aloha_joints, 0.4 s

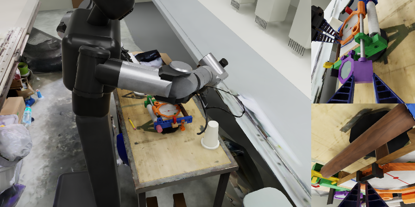R joints -85 -29 75 -58 -119 83 -12, 319 16 114, -43 30 -85, -58 -82 1, 9. L joints 45 49 -4 -132 120 34 -120, 189 141 120, 49 -80 -36, -72 -13 -69, 28. Camera 113 -981 905, 9 78 -62, 99 -12 0
[0.789, 0.861, -0.066, -2.296, 2.090, 0.593, -2.100, 0.27, -1.484, -0.498, 1.316, -1.011, -2.071, 1.451, -0.210, 0.09]

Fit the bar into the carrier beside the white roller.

[0.773, 0.869, -0.095, -2.312, 2.063, 0.562, -2.123, 0.00, -1.484, -0.498, 1.316, -1.011, -2.071, 1.451, -0.210, 0.00]
